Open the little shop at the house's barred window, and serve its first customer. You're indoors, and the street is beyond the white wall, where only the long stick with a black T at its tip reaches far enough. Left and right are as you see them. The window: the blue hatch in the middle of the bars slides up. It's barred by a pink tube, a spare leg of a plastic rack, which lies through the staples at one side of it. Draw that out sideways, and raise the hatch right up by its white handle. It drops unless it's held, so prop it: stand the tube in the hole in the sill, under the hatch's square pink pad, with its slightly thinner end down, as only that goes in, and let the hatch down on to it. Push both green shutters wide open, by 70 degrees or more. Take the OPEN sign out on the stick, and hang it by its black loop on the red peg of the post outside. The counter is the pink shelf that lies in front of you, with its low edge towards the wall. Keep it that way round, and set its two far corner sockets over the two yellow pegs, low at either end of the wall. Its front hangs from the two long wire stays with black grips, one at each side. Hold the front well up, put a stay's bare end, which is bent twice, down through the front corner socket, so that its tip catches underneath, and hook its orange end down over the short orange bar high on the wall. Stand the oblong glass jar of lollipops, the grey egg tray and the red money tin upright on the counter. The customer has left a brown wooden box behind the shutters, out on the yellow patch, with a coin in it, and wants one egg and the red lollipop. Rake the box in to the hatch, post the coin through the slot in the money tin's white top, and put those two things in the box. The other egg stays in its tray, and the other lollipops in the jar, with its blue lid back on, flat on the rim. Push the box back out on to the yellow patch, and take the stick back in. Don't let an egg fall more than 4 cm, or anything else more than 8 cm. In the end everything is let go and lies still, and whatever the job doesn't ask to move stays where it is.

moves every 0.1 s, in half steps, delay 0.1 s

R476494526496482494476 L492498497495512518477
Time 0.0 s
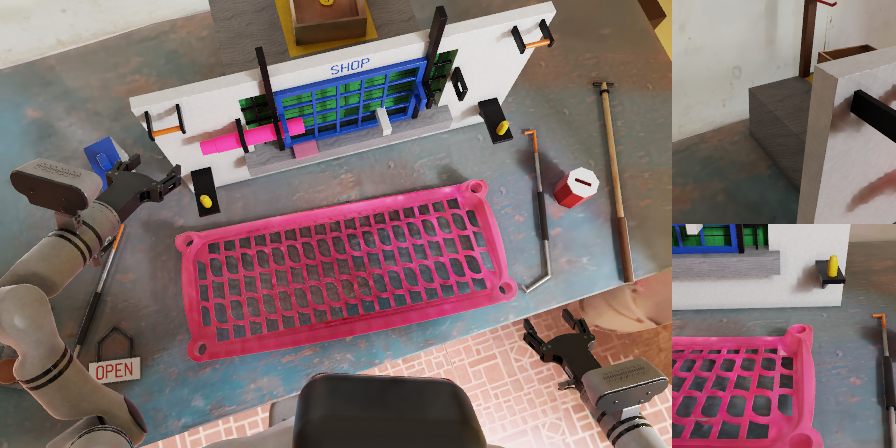C573 R588722275481561577597500524065e573662172 L430691332526558578596497471065e425678235

R454486551493466487476 L482496493491524537477
R428476579491448479484 L471490492488538557485
R419474590488440475500 L465492489485544567500
R415466600492450477500 L459486491485546571500
R417462600493466481500 L459488489485544569500
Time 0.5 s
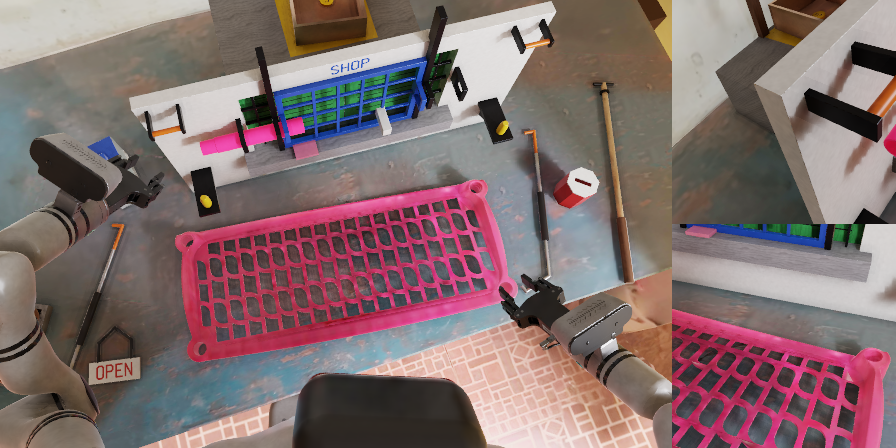C573 R573718291465570562584494554041e592666188 L425690330519574564577529444042e413668242

R413456598493484489500 L459486491485544569500
R413452598495498492500 L461486489483546571500
R411448596496510496500 L463482489483546569500
R407446595498518500500 L465480489483546567500
R407444594498524502500 L467480486481548565500
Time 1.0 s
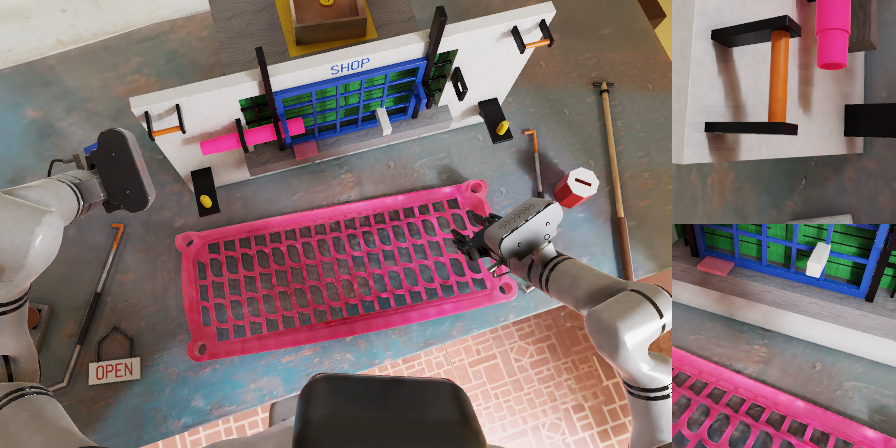C573 R552708314468577555583495556041e597670228 L416688326492587549520549415042e403652253

R407446592498528502500 L473476484479552563500e478424528
R405444591498530502500 L480472478474554560500e482416531
R403444589496532504500 L484468475470554556500
R423454571498524502500 L498462470462554547500
R442466550500516500500e453448561 L511460463455554541500
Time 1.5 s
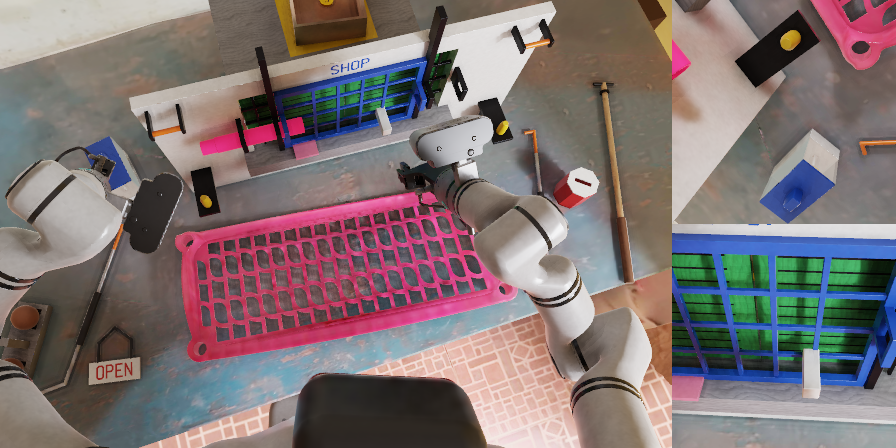C573 R531696336481579559595500531041e577665260 L411683320467587537455521413042e401634262

R472484524500508500500e492464533 L530462470451554539500e542412557
R491490509 L546468477451554539500e562416563
L562476499459556541500
L574488509463556545500
Re514490505 L589504522466560548500
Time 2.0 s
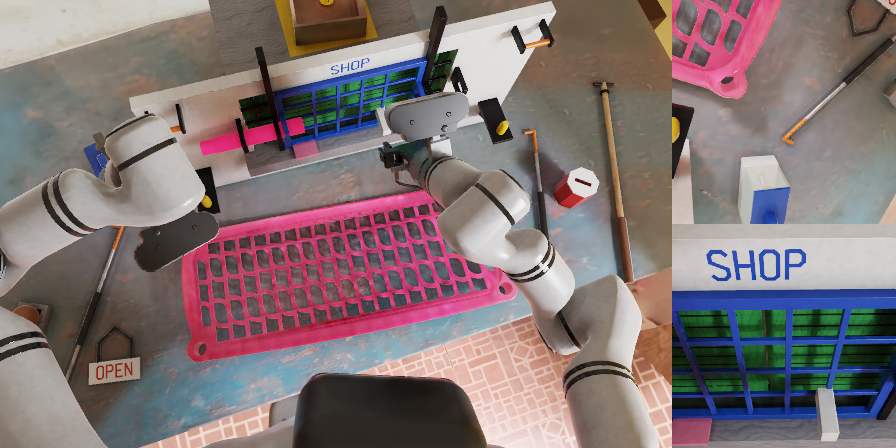C573 R526692341485579560597499525041e572659267 L420677314448583521422465448042e416619277

Re514488507 L594508531470562550500e639482546
L598516537472562550500e644484531
L603518542474564550500
R496498500 L607522544478564551500
R496498500 L607526544478564551500
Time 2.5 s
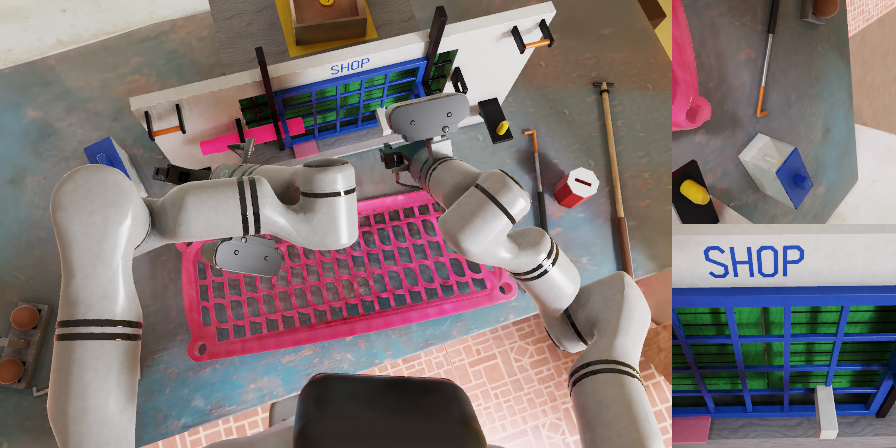C573 R526693341485579560597499525041e574658268 L442680322429561535436423504042e449618285

L607526546478564549500e622522473
L607528546476566548500e607526466
L584522534483550539500
L561516522490536527500
L531508510495518514500
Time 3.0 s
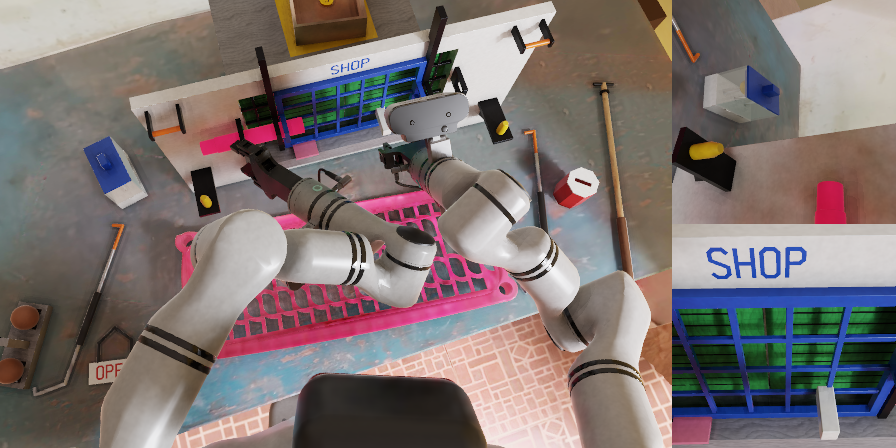C573 R526693341485579560597500526041e574658268 L465685333433542561483411542042e474625280

Re508494503 L512502503498506502500
Re508494503
hold
hold
hold
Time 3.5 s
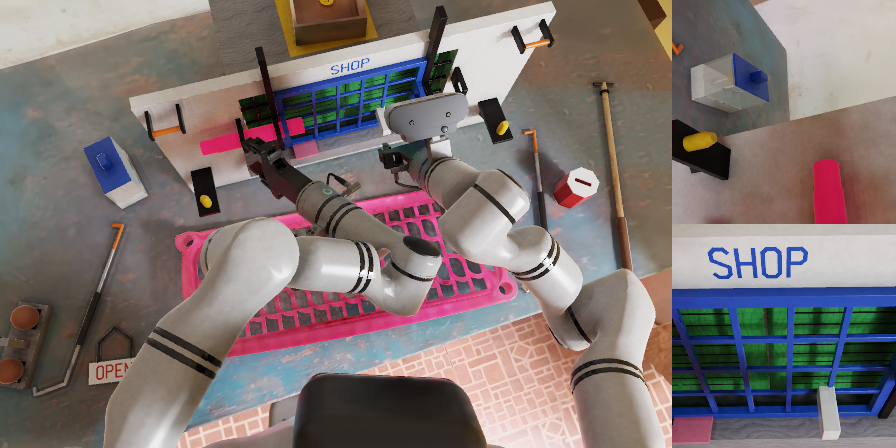C573 R525692341485579560597500526041e574657268 L467686334435540564488411544042e476626279

hold
R497510518 L485508507
R491522535 L471514516
R488538551 L458516523
R486542561 L456518527e457528513
R488538551 L464516525e461534509
R491530535 L468514520
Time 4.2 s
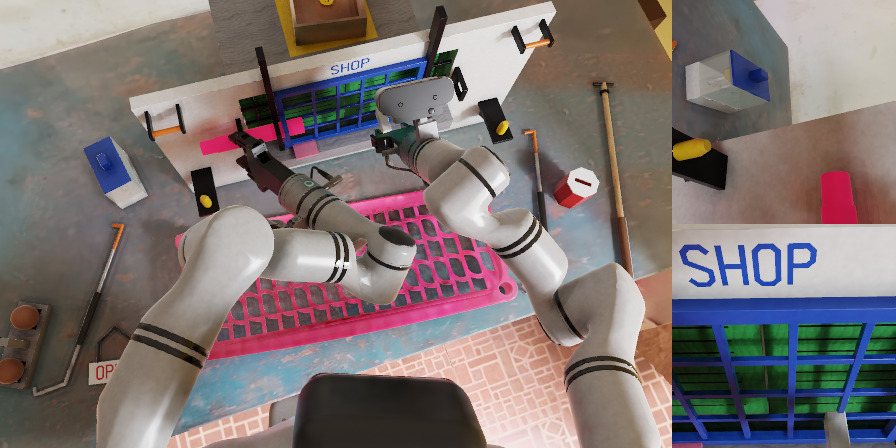C573 R523700352484579559597500526041e571656270 L460689338435541564489411545042e470628281

R494530526 L475512518
R496530524 L476512520
R499522518e498492506 L481508517e482524501
R501516512e502490506 L485504513e482526499
R502508506 L490504503
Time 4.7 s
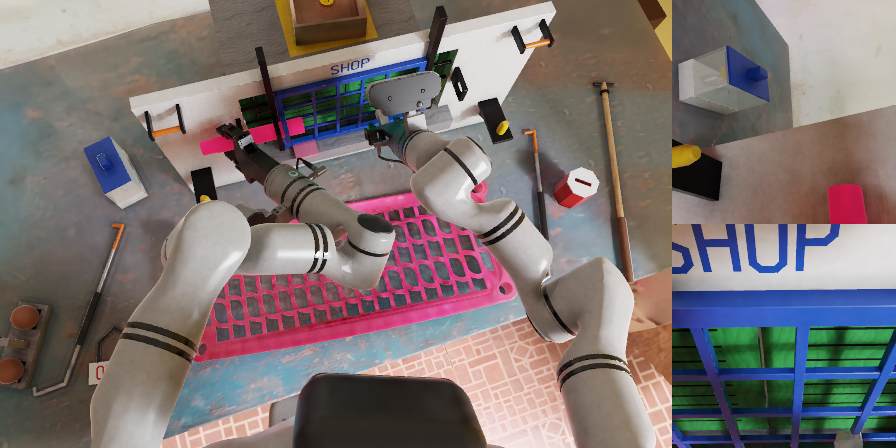C573 R521706357484579560597500526041e568655271 L455692343435541564488411545042e464632283

R502504502 L496502500
L500500498
hold
R502502500498500500460 L500500500502500502460
R502502500498500500460 L500500500502500502460
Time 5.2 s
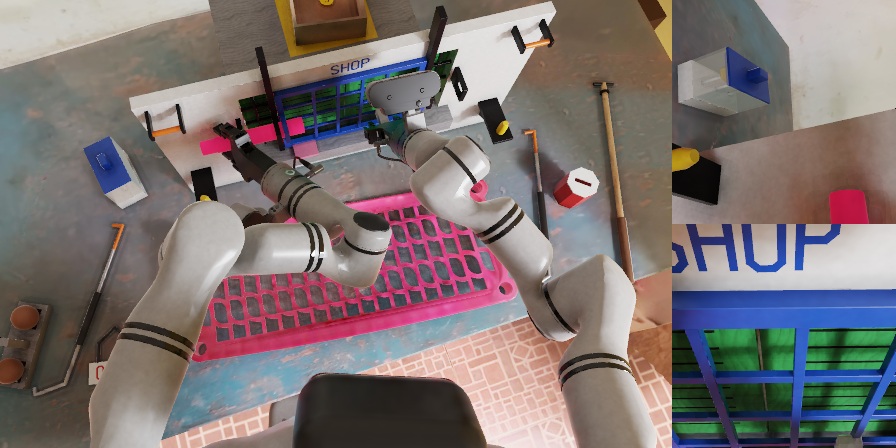C573 R521707358484579560597500526035e568654271 L454693343435541564488411544036e463634283

R502500500500500500472 L500500498500500502471
R502500500500502500485 L500500498500500500477
R502500500500502500485 L500500498500500500477
R502500500500500500485 L500500498500500500477
hold
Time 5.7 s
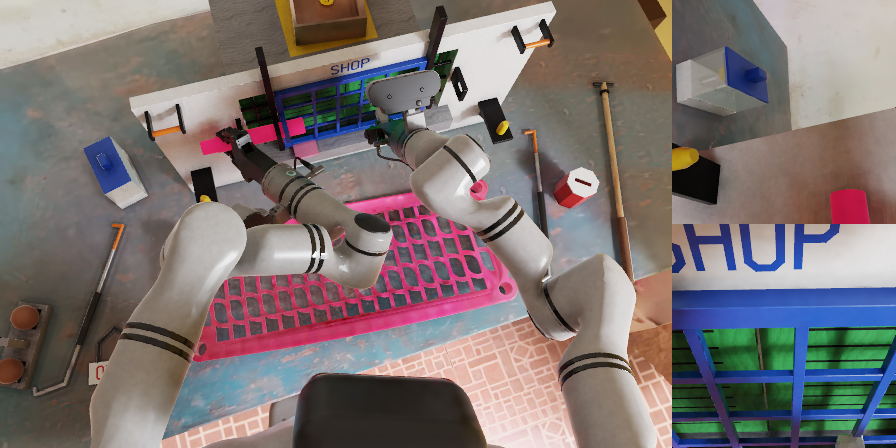C573 R521707358484579559597500526016e568654271 L455693343435540564489411544023e463634282

hold
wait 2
L488500497
L478500494
L467500492
L461500491
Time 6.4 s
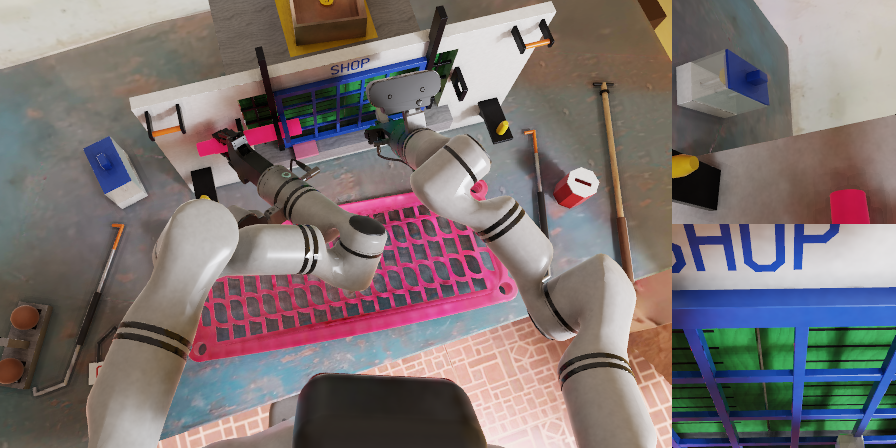C573 R521707358484579559597500526016e568654271 L452693343435540565488411544024e460634283

L449500488e448512504
L439498486e438514503
L431500483
L429500483
L427498483
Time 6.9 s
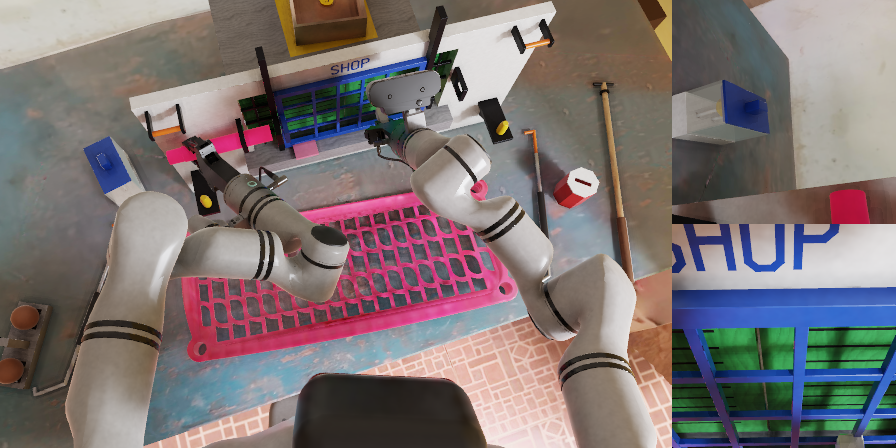C573 R521707358484579559597500526016e568654271 L440693339436541565488411544023e447635284

L427498483
L441498488
L456498493e459510491
L480498497e476512492
L490498497
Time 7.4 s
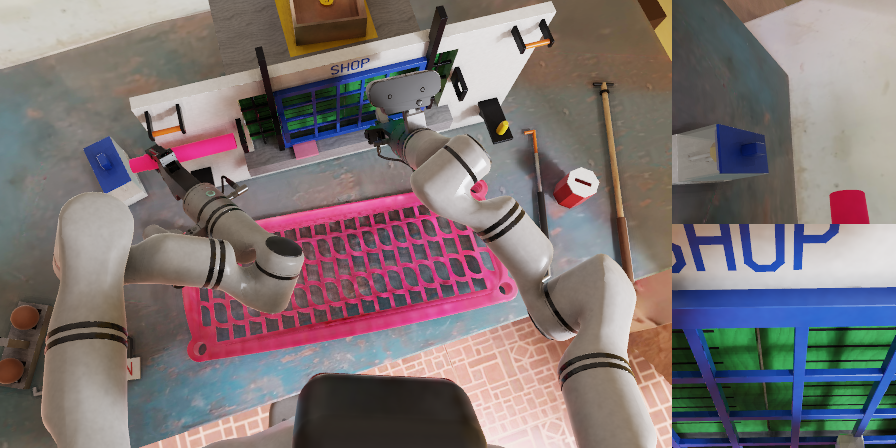C573 R521707358484579559597500526016e568654271 L427693336435540564489411545023e435634283

hold
hold
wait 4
R502478500 L494500466499498488490
R502454500 L489500431498494474490
R502428500 L525510428507490452490
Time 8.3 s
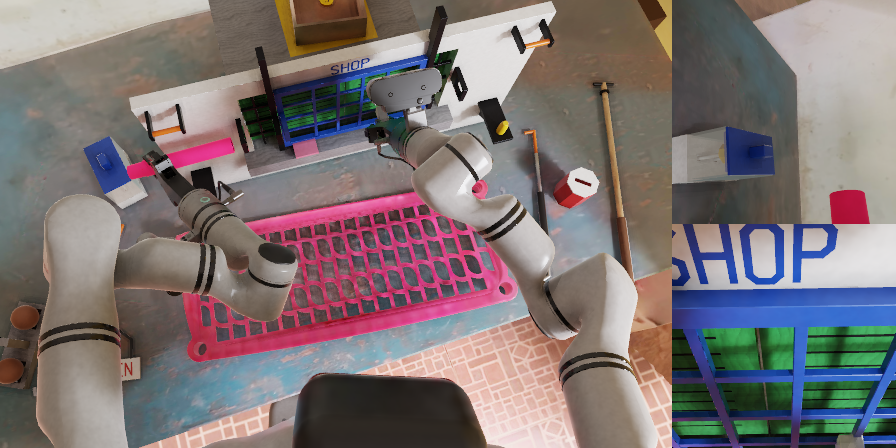C573 R521704358484579559597501526016e568653272 L426693331437545564482412544023e432635282

R502416500 L570518441519488435490
R502410500 L610528472525490436490
R502410500 L625532495528488440490e554532506
R502410502 L637534512530488442490e572528509
R502410502 L637532520530492448490
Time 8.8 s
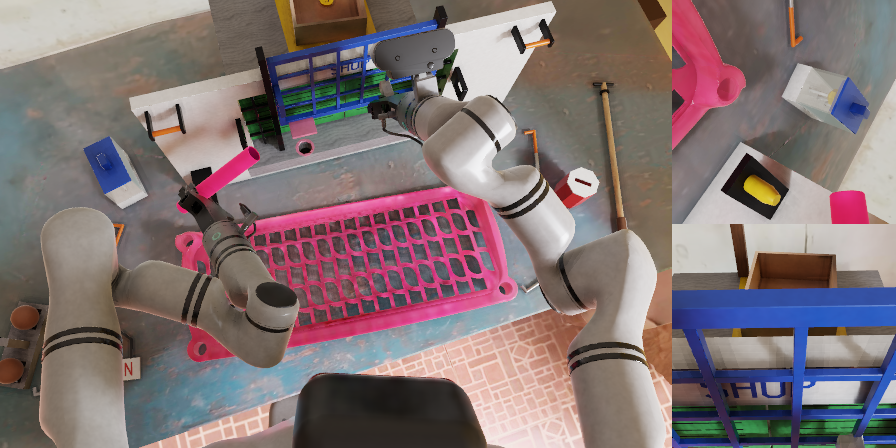C573 R521683358484579559597501526016e568642277 L447697323458559569433428521023e433641280

R502410502 L637532524532490448490
R502408502 L636534526532490446490
R502426502 L627532539532486444490e573522491
R502446502 L615532548530484444490e571512491
R502472502 L579520576528482450490
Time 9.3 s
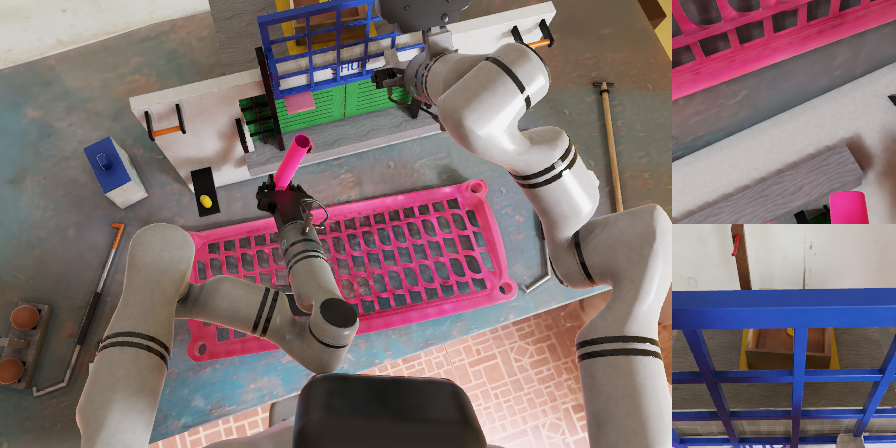C573 R521664358484579559597501526016e566629281 L478705332475552582406468492023e449650278

R502488502 L545520592524478452490
L512512587514482467490
L503510566507490482490e517474511
L499504544503496492490e515464517
L500496530
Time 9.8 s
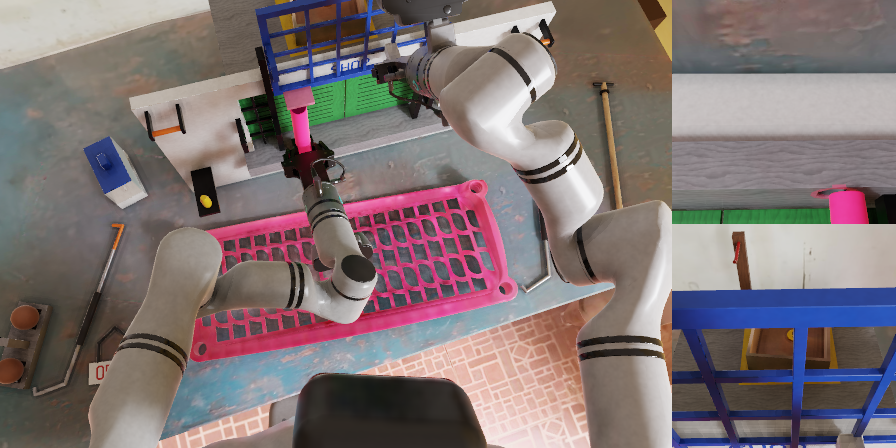C573 R521662358484579559597501526016e566627281 L485708351477546586403499474023e456650277

L501498514
L502500504
hold
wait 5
L500506500
L500512502
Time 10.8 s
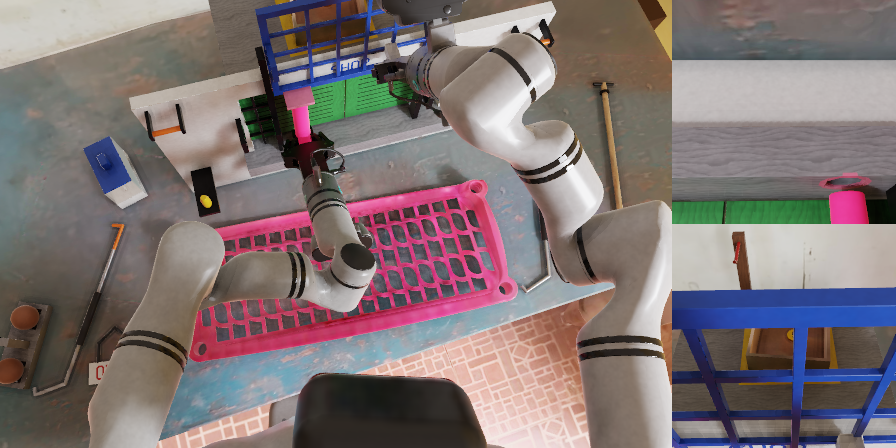C573 R521662358484579559597501526016e566627281 L485708354477546586403500475023e457648279

L500516500
L500514500e516484505
L502512498e518478507
L502508502
L500510502
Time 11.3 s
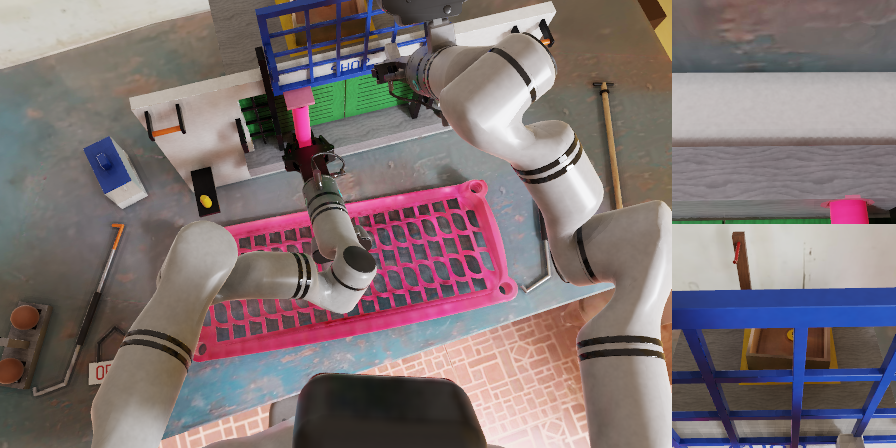C573 R521662358484579559597501526016e566627281 L485711354477546586403499475023e459646279

L500512500
L500512500
L500514498
L500512498
L500512500e508498499
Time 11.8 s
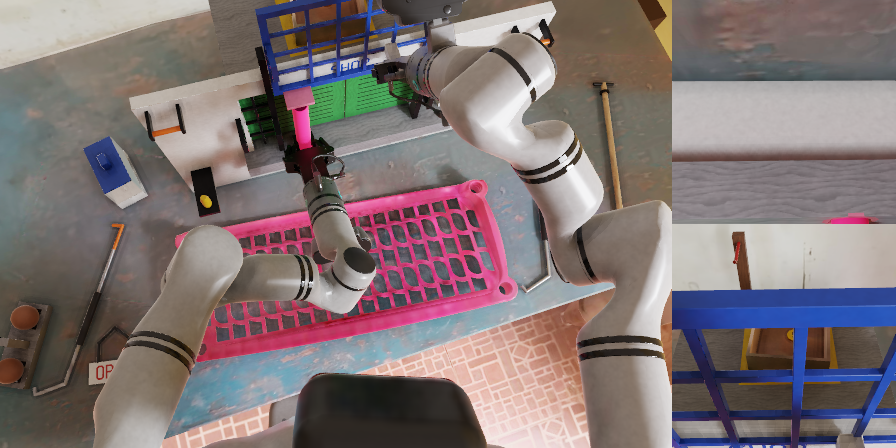C573 R521662358484579559597501526016e566627281 L485714355477546586403499475024e460647278

L500512500e510498499
L502510500
L502506500
L500500500
hold
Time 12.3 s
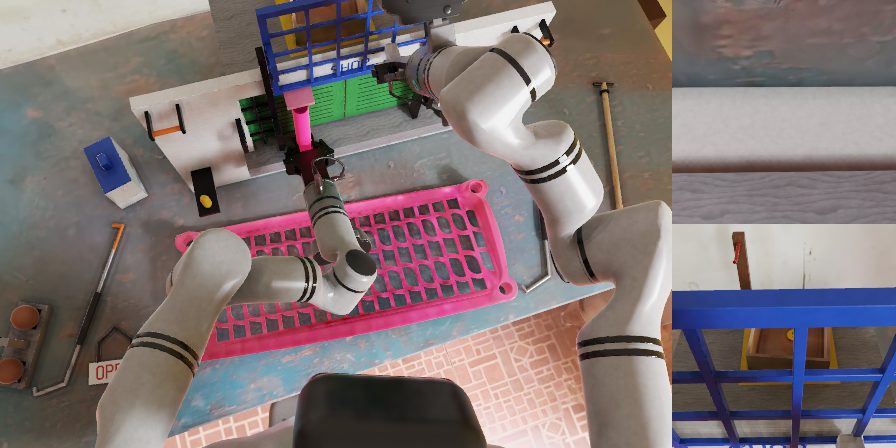C573 R521662358484579559597501526016e566627281 L485716355477546586403499475024e462648278

hold
hold
hold
L500500500500500500525
L500500500502500500525
L500500500502500500522
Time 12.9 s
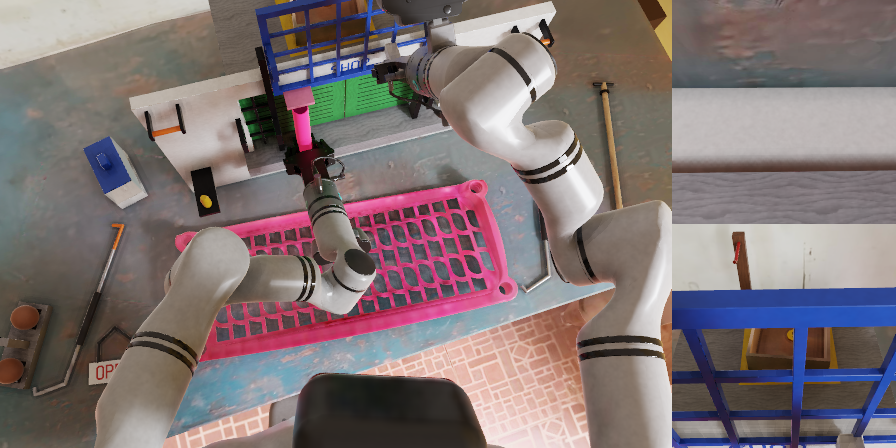C573 R521662358484579559597501526016e566627281 L485716355478546586403500475034e461647278

L500500500500500502505
L506488478
L511478457
R502510502 L491482431492492493500
R502522502 L462488417487484487500
